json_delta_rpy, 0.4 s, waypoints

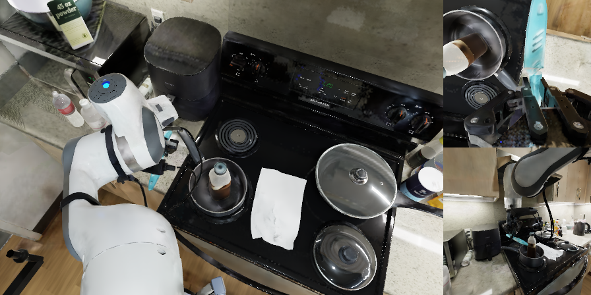R 462 261 250, 15 -5 -99, -4 100 -6, 18. Camera 151 3 979, 45 12 -89, 25 -97 0

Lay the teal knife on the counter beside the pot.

{"arm": {"position": {"x": 39.4, "y": 58.7, "z": -41.0}, "rotation": {"roll": 1.6, "pitch": -0.6, "yaw": 12.1}, "grip": 0.00}}
